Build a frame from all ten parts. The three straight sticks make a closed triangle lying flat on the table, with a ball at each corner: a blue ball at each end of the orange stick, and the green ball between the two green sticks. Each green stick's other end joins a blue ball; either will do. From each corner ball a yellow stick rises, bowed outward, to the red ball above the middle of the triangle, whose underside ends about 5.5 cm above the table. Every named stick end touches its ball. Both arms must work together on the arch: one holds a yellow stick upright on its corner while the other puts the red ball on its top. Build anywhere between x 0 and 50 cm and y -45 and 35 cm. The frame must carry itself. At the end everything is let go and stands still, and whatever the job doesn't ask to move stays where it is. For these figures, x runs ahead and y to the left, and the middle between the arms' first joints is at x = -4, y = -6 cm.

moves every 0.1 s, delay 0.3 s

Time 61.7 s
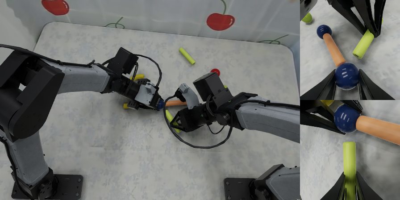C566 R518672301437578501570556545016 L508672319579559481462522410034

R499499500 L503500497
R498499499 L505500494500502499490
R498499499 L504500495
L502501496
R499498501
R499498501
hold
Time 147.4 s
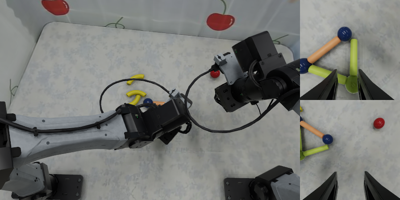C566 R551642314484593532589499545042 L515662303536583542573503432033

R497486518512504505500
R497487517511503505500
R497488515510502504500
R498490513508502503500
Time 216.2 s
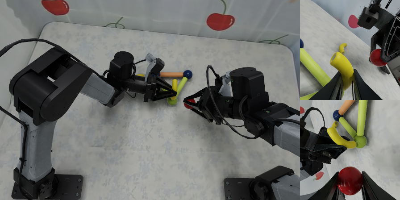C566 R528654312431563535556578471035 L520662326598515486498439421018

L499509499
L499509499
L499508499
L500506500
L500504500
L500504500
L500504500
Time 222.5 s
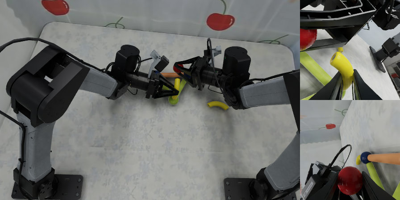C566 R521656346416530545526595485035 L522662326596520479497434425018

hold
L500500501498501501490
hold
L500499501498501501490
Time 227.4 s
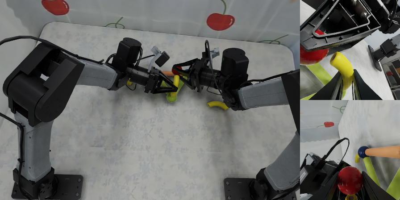C566 R520657344416532543527595484035 L521661328594523476499429429018

L498501503
L498501502
L498501502
L498501502
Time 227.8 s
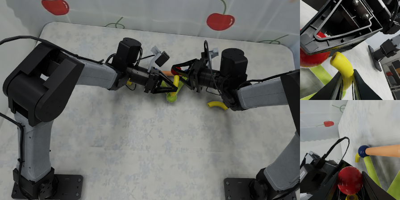C566 R519658344415532543527595484035 L520661329594523476499429430018

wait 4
R497500497 L498500502
R495500496500498501490 L497500505500499500490
R495500496 L497501505
R496500496 L498501504
R497501496 L499502504
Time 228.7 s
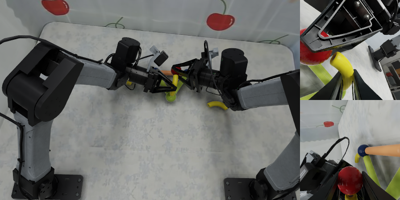C566 R519657344416532543527595484035 L520661329595522476499428430018

R497501496 L499502504
R497501496 L500502504
R497501496 L500502504
R498501496 L500502504
R498501496 L500502504
R498501496 L500502503
R498501497 L500501503
R499501497 L500501503
R499501497 L500501502
R499500497 L501500502
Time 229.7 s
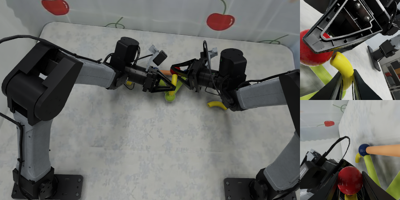C566 R518657344415531543527595485034 L519661329595522476499428430018

R500500498
hold
hold
L501499501501500500524
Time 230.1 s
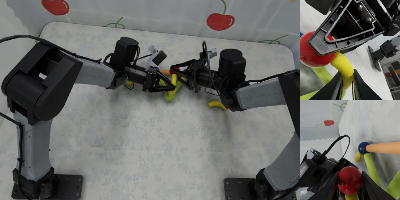C566 R518657343415531542527595485034 L519661330595522476499428430018

L501500501501500500524
L501499500501500500520
R503499506 L501499494
R504499507501503499490 L501499492499503499500
R504499507501503499490 L501499492499503499500
R503499507501503499490 L501499493499503499500
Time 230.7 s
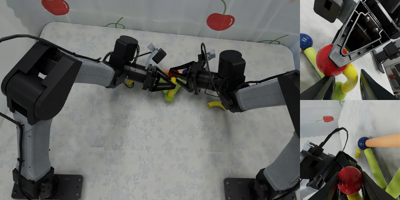C566 R517658341413531539527595484034 L519661332595524480503430429040

R502499506501503499490 L501499493
R502498506501503499490 L495498496
R502498505 L490497497
R501498505 L486490500500501499500
R500498503 L484484503502501498500
R500497502 L478474506503500498500
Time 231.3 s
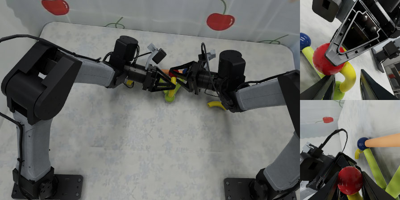C566 R517658342414531540527595484034 L519661331595523478501430429040

R500498501 L474464507504501497500
R500498500 L476461509505498502500
R499498500 L481464511505496506500
R499498500 L487471511505493516500
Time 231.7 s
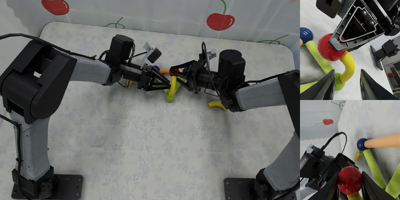C566 R518658343415532541527595484034 L513659333595524479502430429040

L488478512505490525500
L483487509504488533500
L476493504504489538500
L468509498501491545500
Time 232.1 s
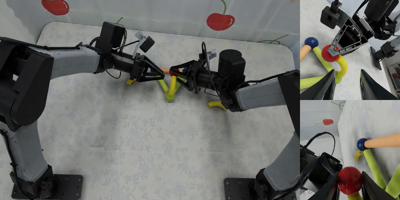C566 R518658343415532542527595484034 L509650338593533485511434425040

L462522494499494550500
L458527496500497553500
L455530498501500554500
L455537504501504555500
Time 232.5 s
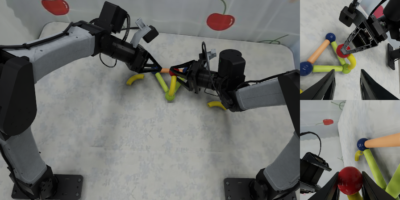C566 R518658343415532542527595484034 L504648341576564495539448424040

L454540507501506555500
L455536508502508552500
L455528506502509549500
L459517502502508540500
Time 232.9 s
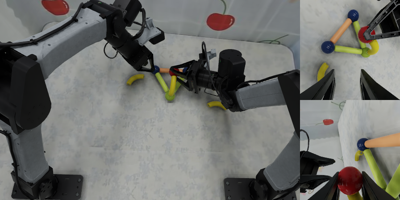C566 R518658343415532542527595484034 L498653344545589498554471421040

L464509501501507532500
L470503497500504523500
L478499497500502515500
L484498495499500510500
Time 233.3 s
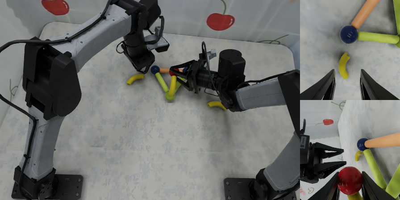C566 R518658343415532542527595484034 L490662349504600500552498415040

L488498495499500507500
L491498496499500506500
L492498496499500505500
L494498497499500504500
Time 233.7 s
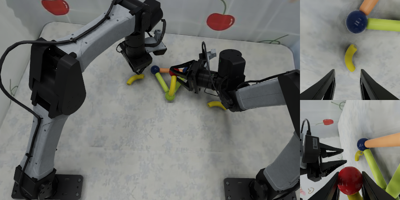C566 R518658343415532542527595484034 L487663349495600500551502414040

L496500498500499503500
L498500499
hold
hold
